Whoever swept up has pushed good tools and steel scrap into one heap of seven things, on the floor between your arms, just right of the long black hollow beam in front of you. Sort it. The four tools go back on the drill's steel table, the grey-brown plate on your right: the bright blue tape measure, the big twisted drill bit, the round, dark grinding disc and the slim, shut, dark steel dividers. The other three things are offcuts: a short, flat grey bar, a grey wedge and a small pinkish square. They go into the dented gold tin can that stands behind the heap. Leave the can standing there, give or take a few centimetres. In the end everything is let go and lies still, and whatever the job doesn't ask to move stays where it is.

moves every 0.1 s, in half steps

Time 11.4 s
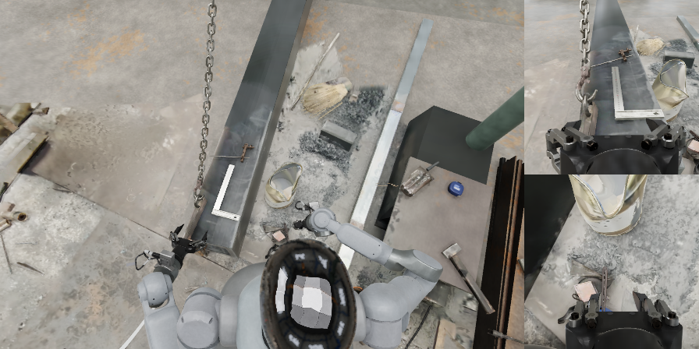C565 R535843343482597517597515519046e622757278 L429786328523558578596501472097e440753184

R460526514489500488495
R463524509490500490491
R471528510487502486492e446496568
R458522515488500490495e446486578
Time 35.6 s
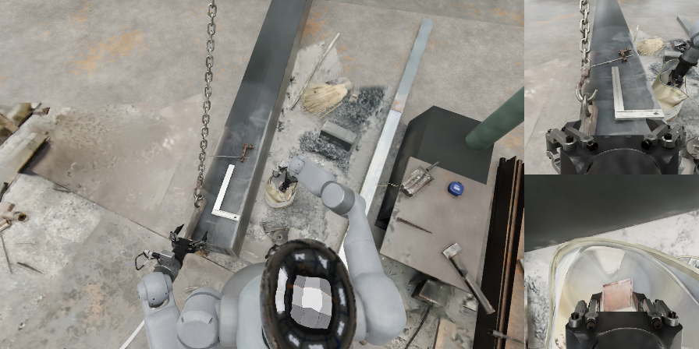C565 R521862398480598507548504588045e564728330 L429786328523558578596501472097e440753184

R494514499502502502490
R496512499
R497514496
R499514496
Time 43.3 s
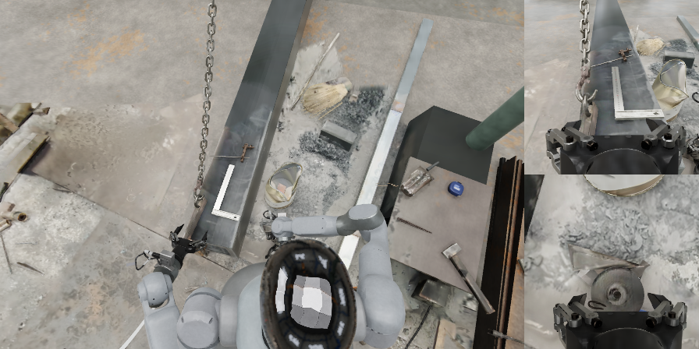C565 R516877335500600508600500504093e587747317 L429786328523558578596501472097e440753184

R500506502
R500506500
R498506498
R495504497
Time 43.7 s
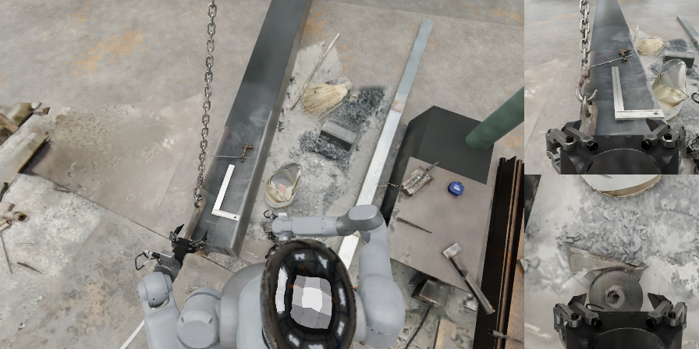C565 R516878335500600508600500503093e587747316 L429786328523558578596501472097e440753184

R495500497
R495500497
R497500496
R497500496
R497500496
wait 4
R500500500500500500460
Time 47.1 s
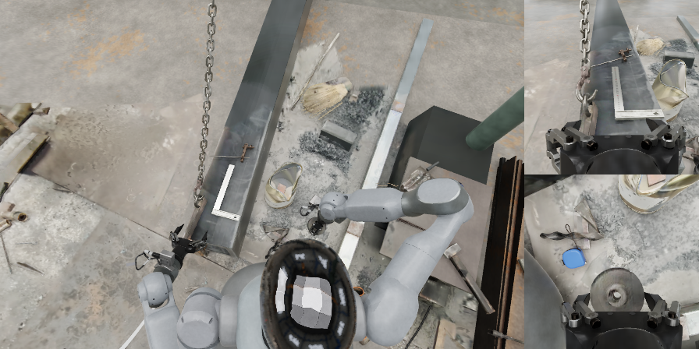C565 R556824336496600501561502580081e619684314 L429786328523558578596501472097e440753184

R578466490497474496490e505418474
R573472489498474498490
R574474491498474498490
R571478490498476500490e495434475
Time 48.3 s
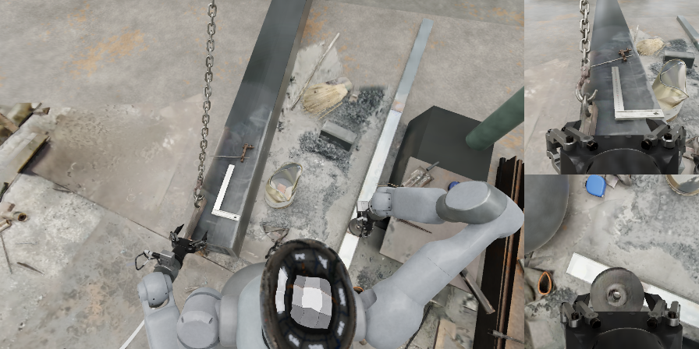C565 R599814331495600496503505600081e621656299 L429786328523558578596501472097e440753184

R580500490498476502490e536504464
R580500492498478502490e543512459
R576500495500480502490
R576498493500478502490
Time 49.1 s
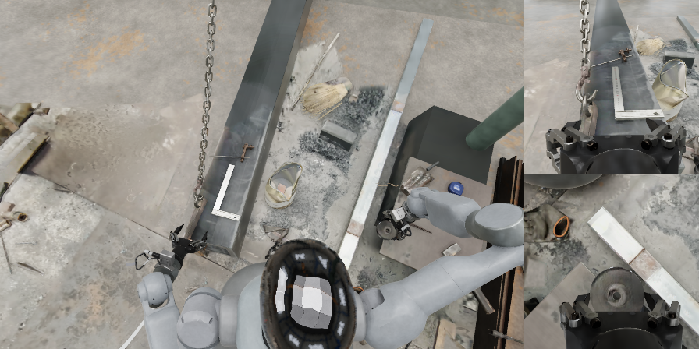C565 R628814327494600492465505593081e634661285 L429786328523558578596501472097e440753184

R578500494500478502490e540530453
R578502494500476502490e546540446
R567506499501478506490
R543504500500488502490
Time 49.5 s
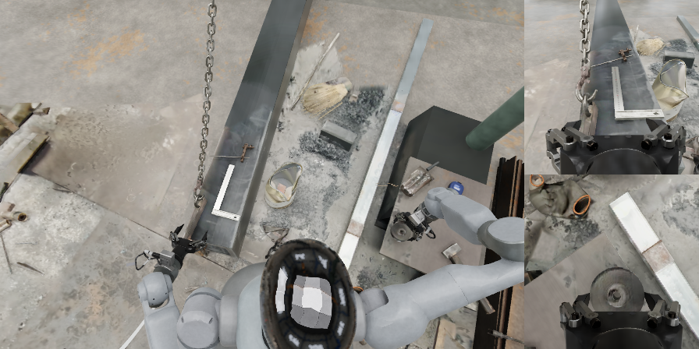C565 R641815325494599490449505586081e640667278 L429786328523558578596501472097e440753184

R535516499500494500490e528542468
R528528496500492502490e535556462
R524532499503496504490
R515516503
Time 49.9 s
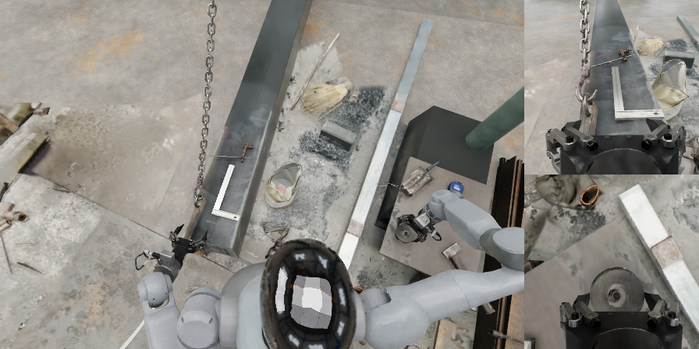C565 R646819324494599490444505583081e644674274 L429786328523558578596501472097e440753184

R507514505e513528485
R503518504e515534483
R500520502
R505514503
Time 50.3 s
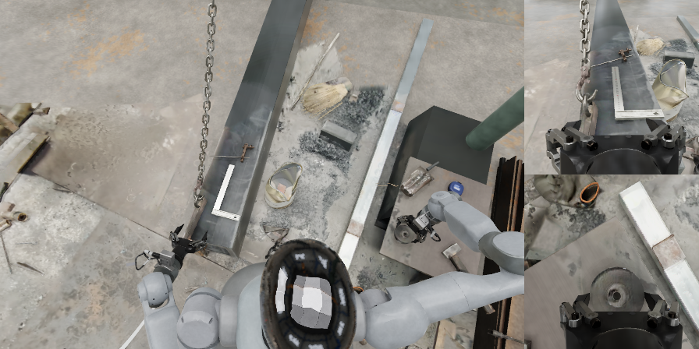C565 R647823324493599490444505583081e646678272 L429786328523558578596501472097e440753184

R505512505
R505510503
R505510503e504514497
R505510503e504514497
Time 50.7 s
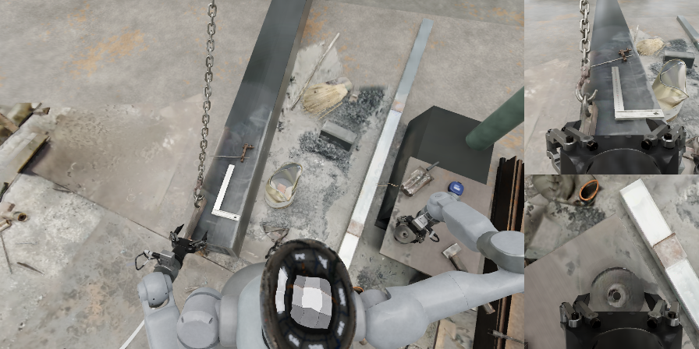C565 R647825324494599490444505583081e646680273 L429786328523558578596501472097e440753184

R502510502
R503504504
R505500503
R505500503
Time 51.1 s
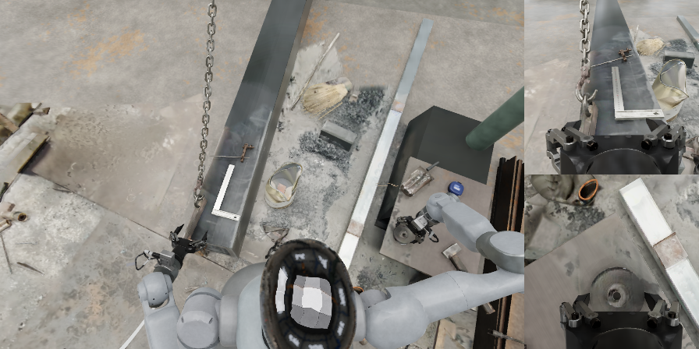C565 R647826324493599490444505583081e646681273 L429786328523558578596501472097e440753184

hold
hold
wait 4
R500500500500500500516
R500500500500498500516
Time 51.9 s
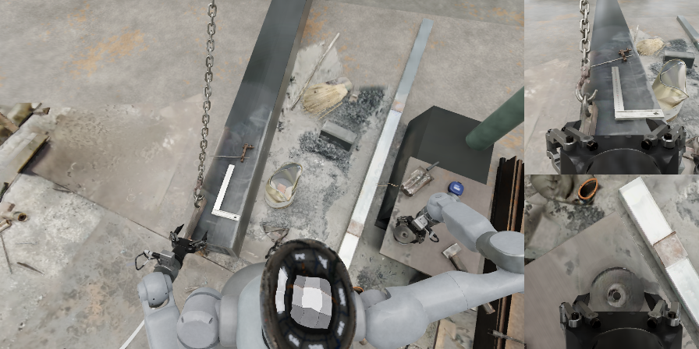C565 R648826324494599490444504583087e646681273 L429786328523558578596501472097e440753184

R500500500500498500514
R498500500500500500505
hold
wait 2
R498460498
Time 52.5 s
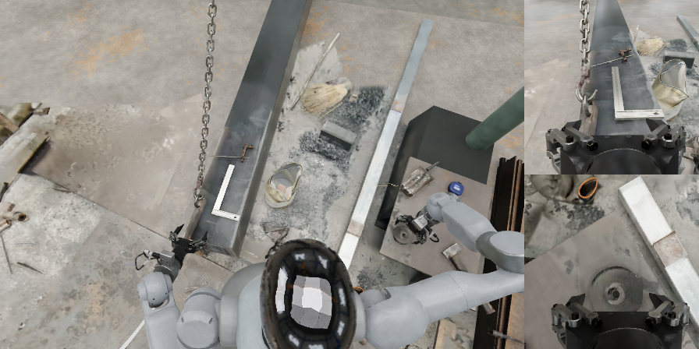C565 R648825324494599490444505583096e646680272 L429786328523558578596501472097e440753184

R496422499
R470410502500500502486
R447418492498500502485
R460454494500500502489e511506453
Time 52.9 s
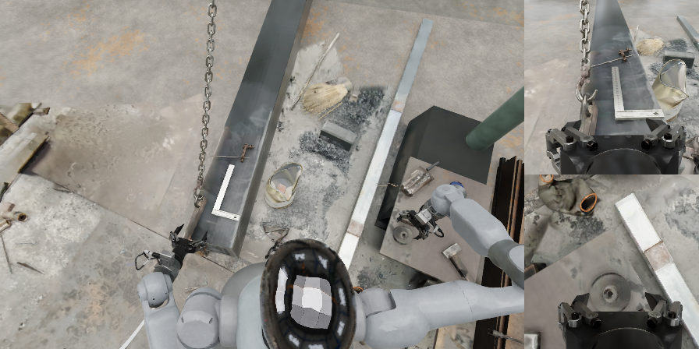C565 R643808325494599490444505583084e647675263 L429786328523558578596501472097e440753184

R487488495e512522469
R493506495
hold
hold
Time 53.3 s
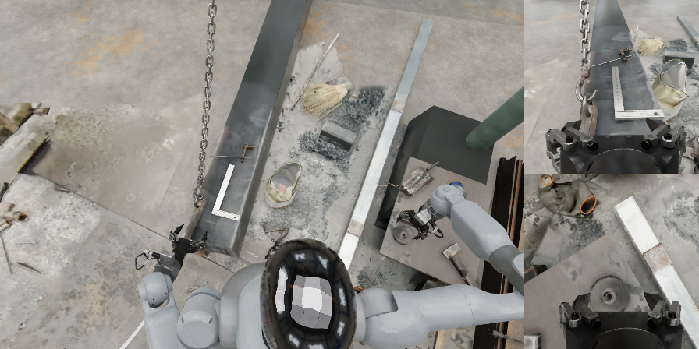C565 R641807325493599491444504583082e648677260 L429786328523558578596501472097e440753184

hold
R500500502500500498500e497496507
R508498509499498494500e494488522
R513494524500496488500e486476542
R515490542500492482500e478468562
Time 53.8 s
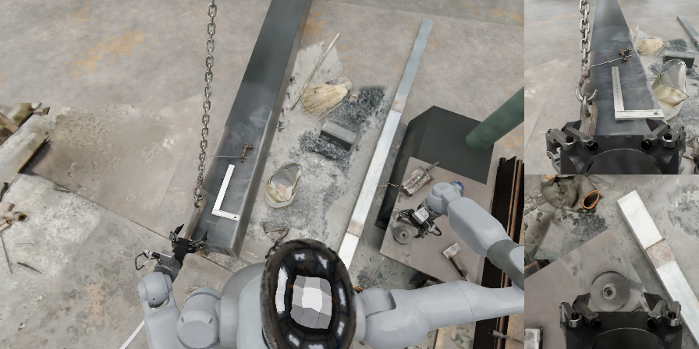C565 R643807327500599490443508582082e646674265 L429786328523558578596501472097e440753184

R506494558500488478500e468466584
R486504572500482478500e458474604
R456520584500476482500e445486621
R418542588501472485500e433504634
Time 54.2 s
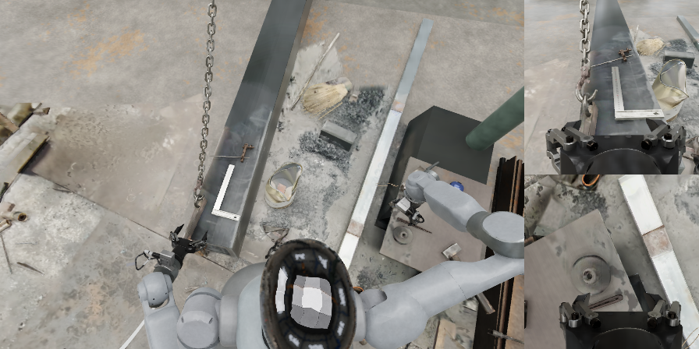C565 R638811340515598490435517574082e637671286 L429786328523558578596501472097e440753184

R376568582500468490500e423528642
R332592567497464496500e412554640
R292614542497464505500e403578634
R259626510495464513500e397596617
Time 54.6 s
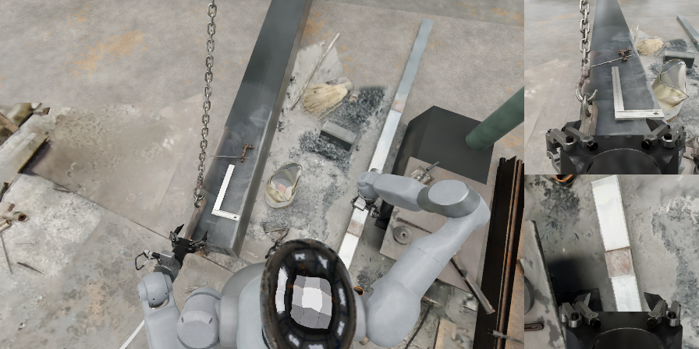C565 R604831350518598492420519557082e620683312 L429786328523558578596501472097e440753184

R241628471492468520500e395610597
R235620439493472524500e397616576
R242602415491476526500e403616554
R265580405491482526500e413606534
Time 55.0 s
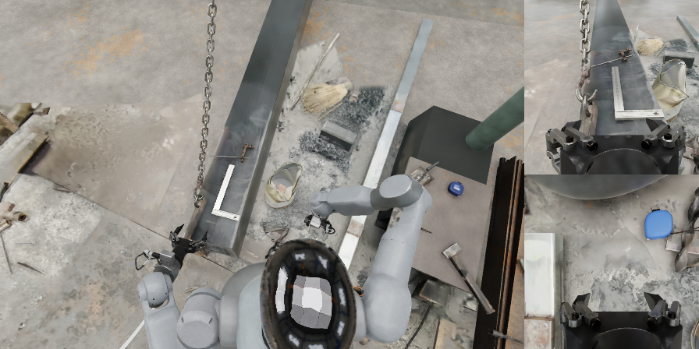C565 R553855336504599488409508541082e601705326 L429786328523558578596501472097e440753184

R303556411493488524500e426588519
R350534426493492518500e445566509
R409516455496496511500e466540505
R462506485e486516501
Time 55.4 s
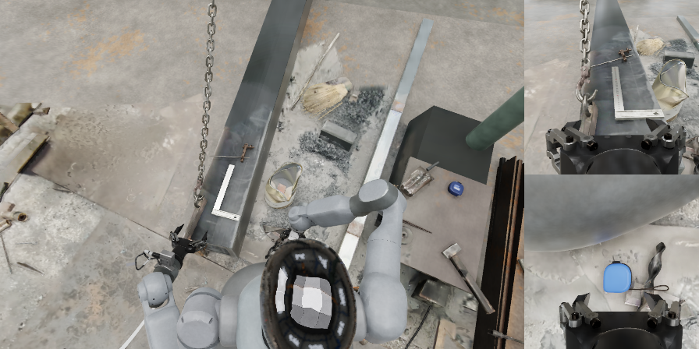C565 R528861323494599484407500536082e592717328 L429786328523558578596501472097e440753184

R490502500
hold
hold
hold
hold
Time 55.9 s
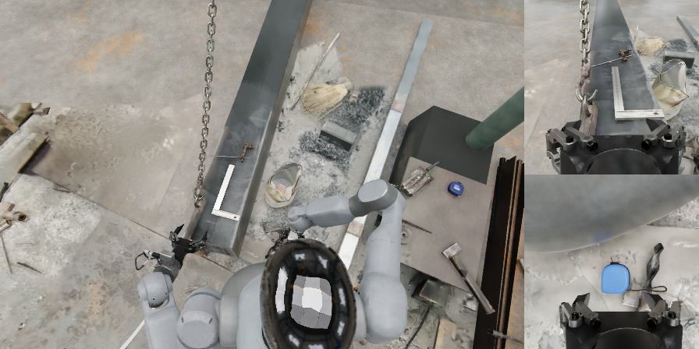C565 R527861323494599485407500536082e591718328 L429786328523558578596501472097e440753184

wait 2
R496528491
R493556483
R496564478
R498556488
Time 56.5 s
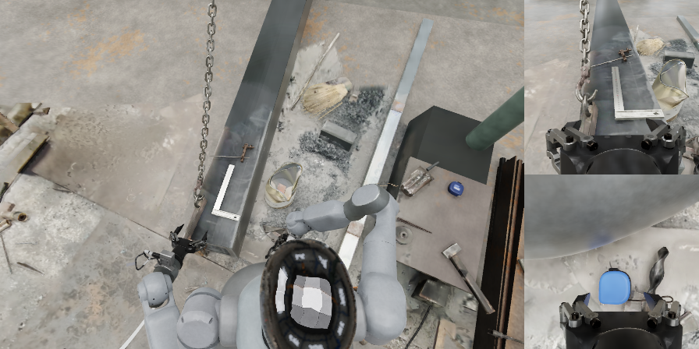C565 R525871320493599484407499537082e588725327 L429786328523558578596501472097e440753184

R499544494e497546484
R501536496e503542483
R499528496
R502522500
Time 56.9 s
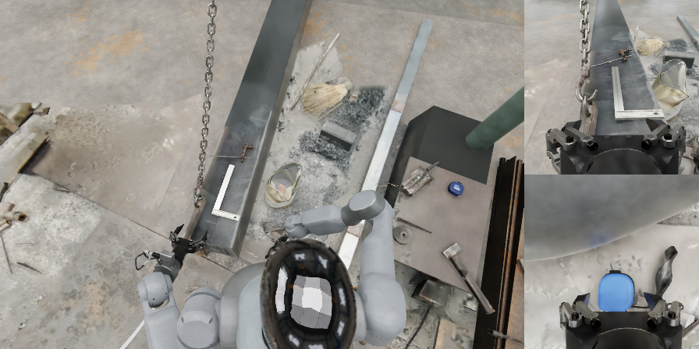C565 R525878319494599485407500537082e587732325 L429786328523558578596501472097e440753184

R500518498
R500516498
R502514498e507522486
R502512498e511524485
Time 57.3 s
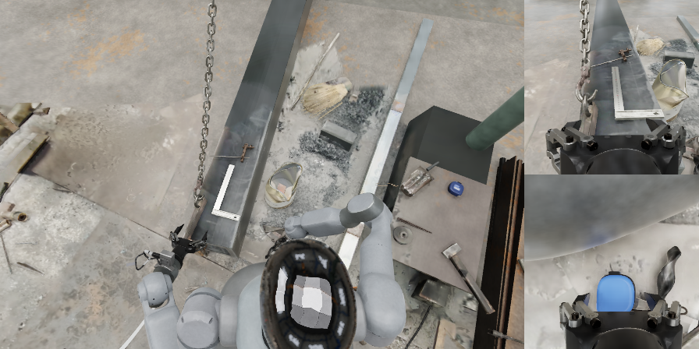C565 R525881319494599485407500536082e587736323 L429786328523558578596501472097e440753184

R502510498
R502506502
R502506500
R500506498
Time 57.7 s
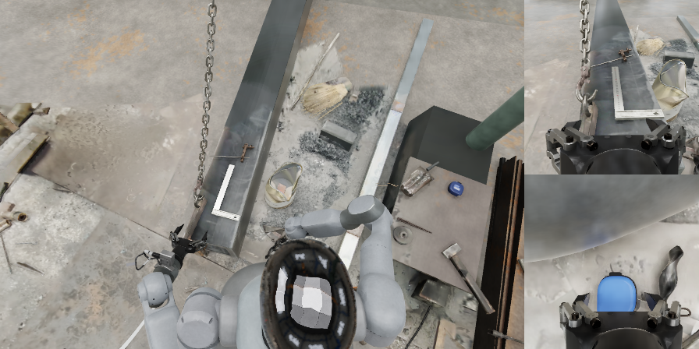C565 R525883318494599485407500537082e588738322 L429786328523558578596501472097e440753184

R500504498e506512491
Re509510492
hold
R504500501
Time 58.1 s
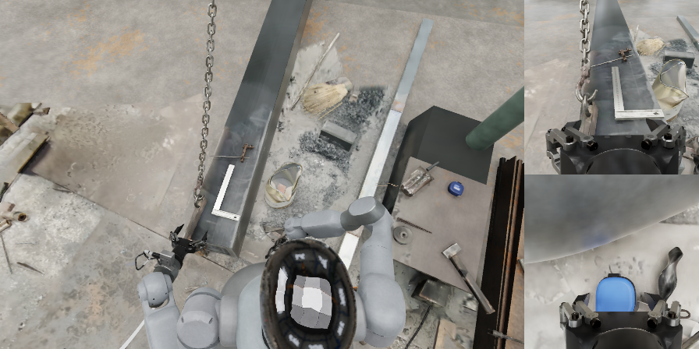C565 R524883318493599485407499537082e588739321 L429786328523558578596501472097e440753184

R504500501
R504500501
hold
hold
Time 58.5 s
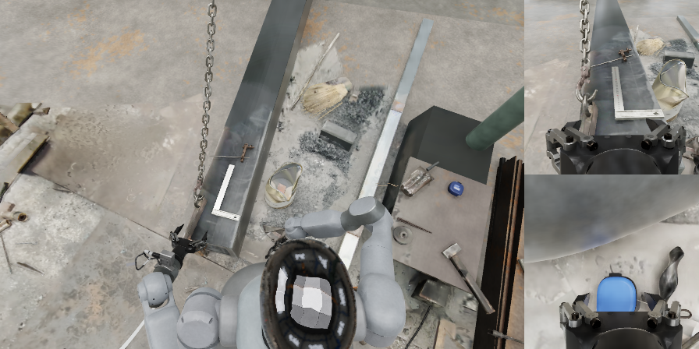C565 R525883318493599485407500537082e588739321 L429786328523558578596501472097e440753184

hold
hold
R500500500500498500460
R500500500500498500460
R500500500500500500460
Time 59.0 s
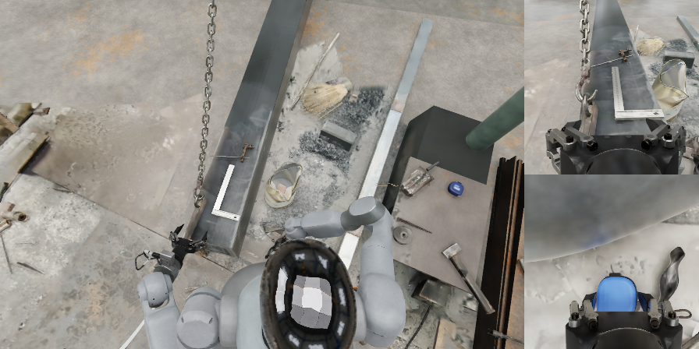C565 R525883318494599484407500536062e588739321 L429786328523558578596501472097e440753184

R498500500500500500460
R498500500500500500460
R498500500500500500460
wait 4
R497464507
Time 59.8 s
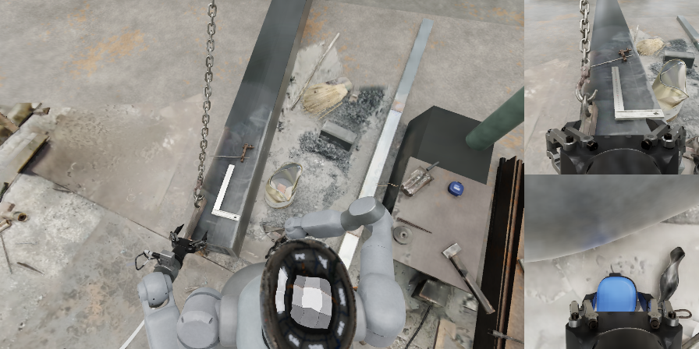C565 R525882318494599484407500536062e589737322 L429786328523558578596501472097e440753184

R496426513500502500490
R506402531504506499490
R518400541504508499490
R548408535504508499490
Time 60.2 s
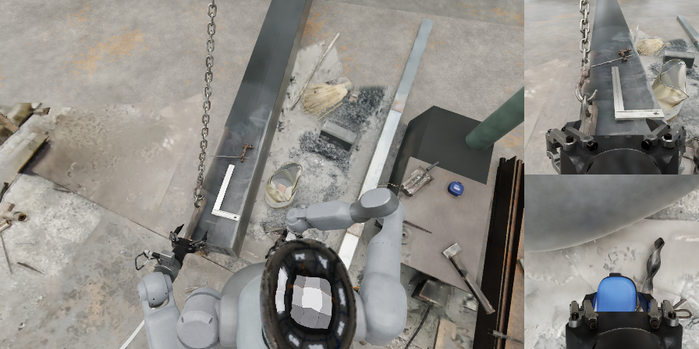C565 R528864326494599487408500540062e597725324 L429786328523558578596501472097e440753184

R571416527504508499490
R587420515504510497490
R589420515504510497490
R588420513504510499490
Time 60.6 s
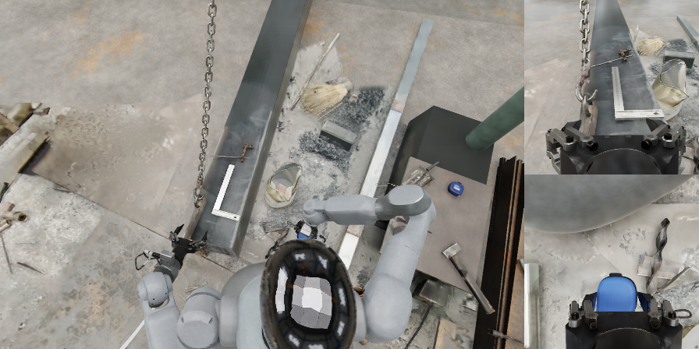C565 R544847331495599491411500545062e612711319 L429786328523558578596501472097e440753184

R588422513504508499490
R588422513504508499490
R585422516504510499490
R587422517504510499490
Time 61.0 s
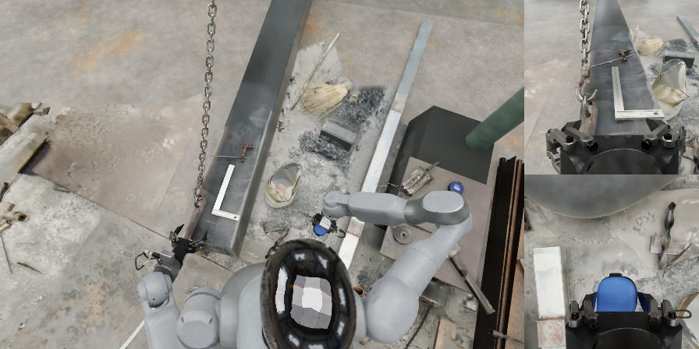C565 R561831335496600495414499550062e627698308 L429786328523558578596501472097e440753184

R587422517504510499490
R587424517504510499490
R585426516504510499490
R576442513504508499490
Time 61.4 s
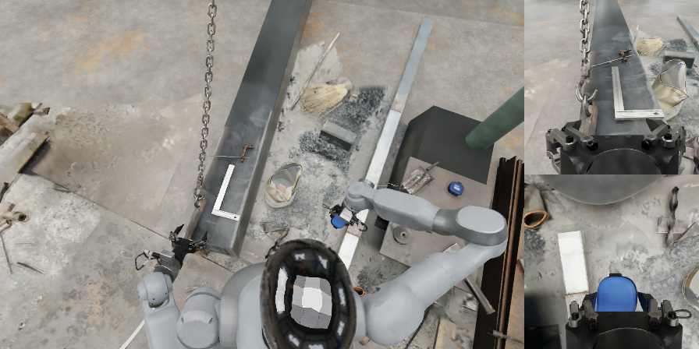C565 R578816339496600498417498555062e639690293 L429786328523558578596501472097e440753184

R566454513504508499490
R563464510504508499490
R562466512504506501490
R559474509502514500490
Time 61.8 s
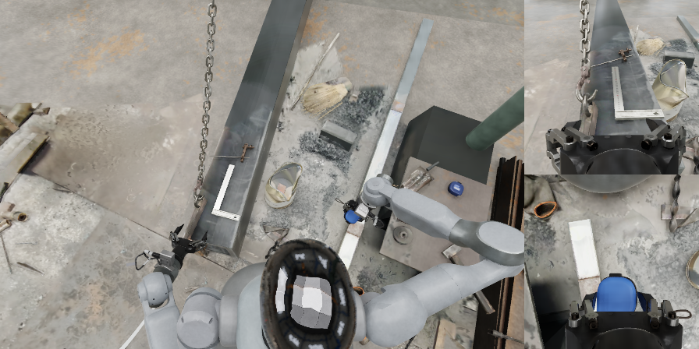C565 R591808342497600500420497559062e645688281 L429786328523558578596501472097e440753184

R557480511502522500490
R553484510502530500490
R553484510502538500490
R551484512502540502490
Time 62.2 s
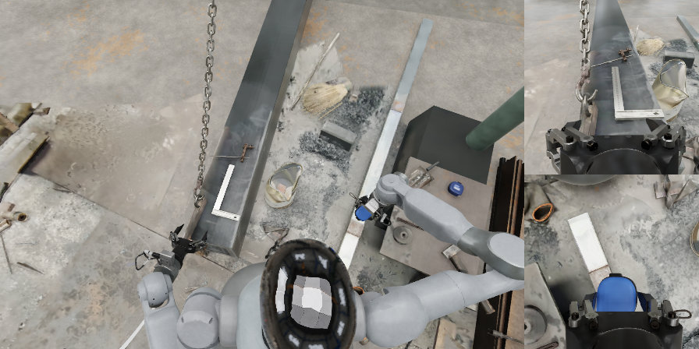C565 R601805344497600502435497576062e647689274 L429786328523558578596501472097e440753184

R554486514502540502490
R556490513502540502490
R555490511502540502490
R557492511502540500490
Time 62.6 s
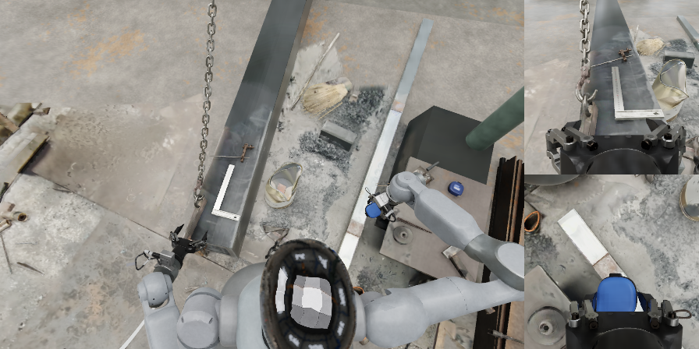C565 R612803346497600504459495591062e649691268 L429786328523558578596501472097e440753184

R558494513502540502490
R556496513502538502490
R560498512502540502490
R557498511502540502490
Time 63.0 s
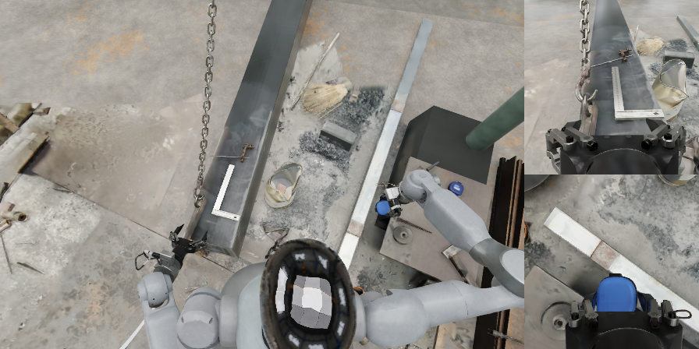C565 R623803349498600506487494599062e650692264 L429786328523558578596501472097e440753184

R559500511502540502490
R557500511503538504490
R559500511503538504490
R561500510502540502490
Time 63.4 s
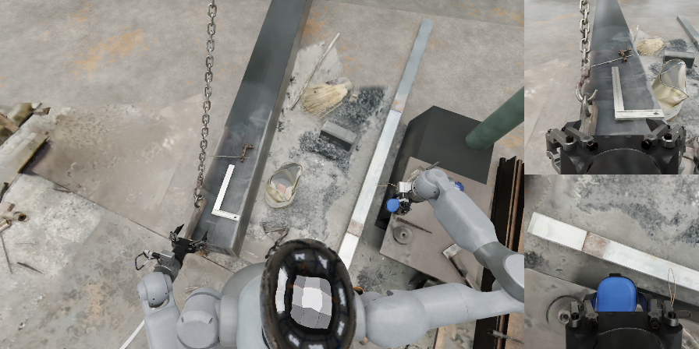C565 R635803351498600508515492599062e651693262 L429786328523558578596501472097e440753184

R559500511500540502490
R559500511501540504490
R562500512503540504490
R560498512502538502490
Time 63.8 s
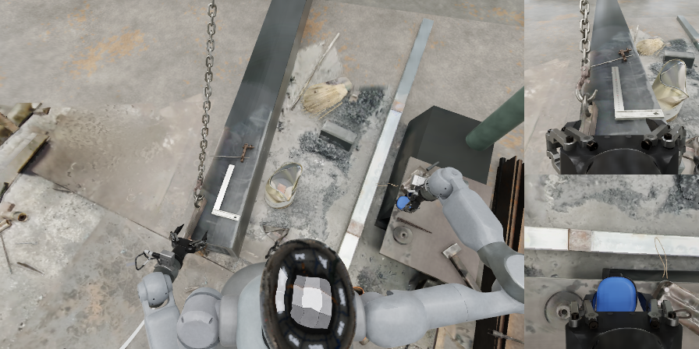C565 R646803353498600510543492590062e651694261 L429786328523558578596501472097e440753184

R559498511502538502490
R559500511503540504490
R559500511503540504490
R562500512503538504490
